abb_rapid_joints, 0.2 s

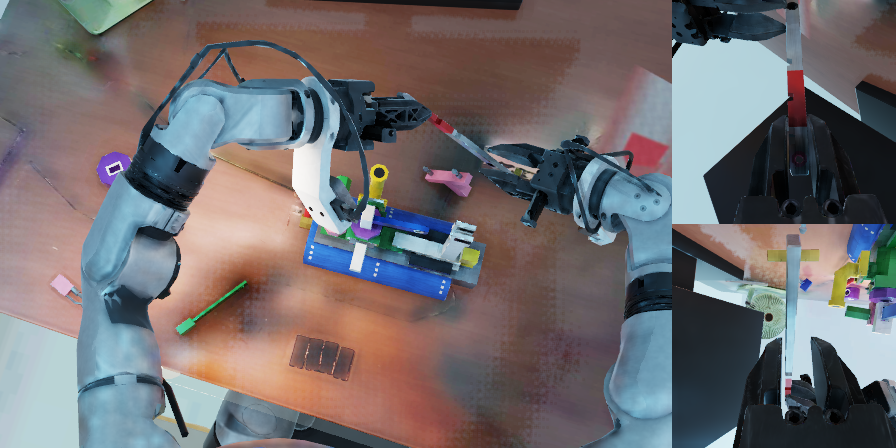R joints -80 -45 107 50 -94 20 -61, 383 -85 149, 22 81 -55, -97 19 -11, 19. L joints -71 37 -35 36 54 -59 -25, 393 4 204, 43 -76 -50, 23 62 -75, 12. Camera 97 3 961, 22 6 -97, 26 -96 0
T_ROB_R: MoveAbsJ [-79.5,-45.4,106.9,50.4,-94.4,20.3,-60.8], vmax, fine, tool0;
T_ROB_R: g_MoveTo 18.9;
T_ROB_L: MoveAbsJ [-71.3,37.5,-35.1,35.6,54.0,-58.8,-25.4], vmax, fine, tool0;
T_ROB_L: g_MoveTo 11.9;

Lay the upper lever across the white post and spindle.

T_ROB_R: MoveAbsJ [-79.8,-44.2,107.0,51.6,-94.6,20.3,-60.2], vmax, fine, tool0;
T_ROB_R: g_MoveTo 18.6;
T_ROB_L: MoveAbsJ [-71.2,37.4,-35.1,35.3,53.9,-58.7,-25.6], vmax, fine, tool0;
T_ROB_L: g_MoveTo 0.0;
